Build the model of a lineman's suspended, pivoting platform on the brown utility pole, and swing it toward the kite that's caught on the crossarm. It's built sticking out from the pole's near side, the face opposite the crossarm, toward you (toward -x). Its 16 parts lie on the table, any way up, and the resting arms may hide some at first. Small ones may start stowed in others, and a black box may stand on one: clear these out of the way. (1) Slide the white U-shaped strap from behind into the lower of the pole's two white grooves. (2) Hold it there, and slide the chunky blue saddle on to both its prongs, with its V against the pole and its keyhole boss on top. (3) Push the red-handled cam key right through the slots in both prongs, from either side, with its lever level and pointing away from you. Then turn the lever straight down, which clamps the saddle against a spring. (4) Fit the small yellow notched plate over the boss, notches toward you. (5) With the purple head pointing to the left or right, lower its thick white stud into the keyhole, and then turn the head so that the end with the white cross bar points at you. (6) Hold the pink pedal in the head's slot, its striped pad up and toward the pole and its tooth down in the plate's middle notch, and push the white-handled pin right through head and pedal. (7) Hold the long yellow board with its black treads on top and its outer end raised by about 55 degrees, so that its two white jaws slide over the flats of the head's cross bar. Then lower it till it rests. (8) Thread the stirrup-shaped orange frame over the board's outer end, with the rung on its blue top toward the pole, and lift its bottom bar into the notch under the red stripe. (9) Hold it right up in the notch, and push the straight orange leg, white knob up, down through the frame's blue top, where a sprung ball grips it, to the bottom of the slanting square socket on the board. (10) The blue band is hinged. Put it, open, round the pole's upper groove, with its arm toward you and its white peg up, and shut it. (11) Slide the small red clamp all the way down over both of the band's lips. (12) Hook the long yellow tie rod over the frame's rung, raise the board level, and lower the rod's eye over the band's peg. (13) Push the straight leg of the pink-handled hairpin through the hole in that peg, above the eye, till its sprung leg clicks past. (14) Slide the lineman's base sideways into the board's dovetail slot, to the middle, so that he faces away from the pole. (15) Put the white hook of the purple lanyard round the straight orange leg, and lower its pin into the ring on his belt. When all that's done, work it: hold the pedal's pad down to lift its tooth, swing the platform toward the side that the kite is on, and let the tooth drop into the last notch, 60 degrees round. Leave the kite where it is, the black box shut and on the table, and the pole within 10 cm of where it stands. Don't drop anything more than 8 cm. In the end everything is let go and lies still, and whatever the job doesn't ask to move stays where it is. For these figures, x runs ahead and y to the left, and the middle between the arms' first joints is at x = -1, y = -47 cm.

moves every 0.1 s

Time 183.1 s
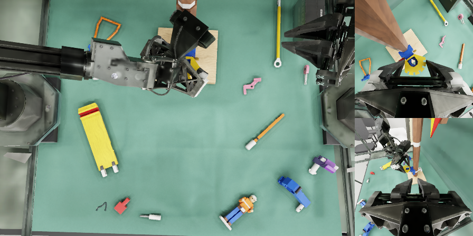C580 R546632313414542529532500595015 L501668314535584542577500437067

L501503498
L501504498
L500504498
L499506498
L500506498
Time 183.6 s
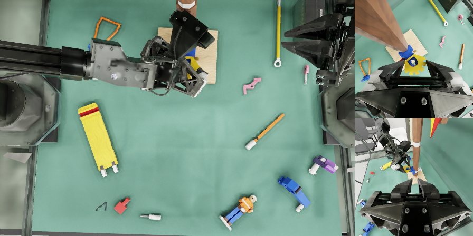C580 R546632313414542529532500595015 L501669314535583542577500437067

L501506498
L500507498
L500507498
L500508498
L500508498
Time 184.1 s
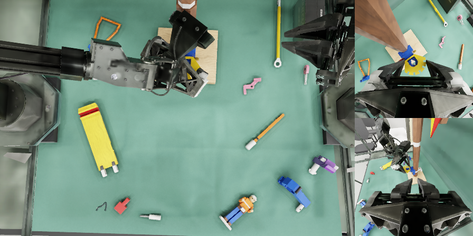C580 R546632313414542529532500595015 L501669314536583542577499437067

L500509497
L499509498
L499508498
L499508498
L500508498
L499508498
L499506499
